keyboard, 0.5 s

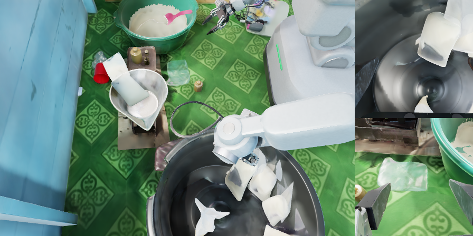R 148 788 933, -74 64 -20, -27 0 96, 72. L 205 750 260, 23 96 18, 84 -10 -54, 100. Camera 1015, 1 88 47, 100 -1 0

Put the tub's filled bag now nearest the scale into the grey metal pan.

L> d21 f18 s9 k2 e6 l1
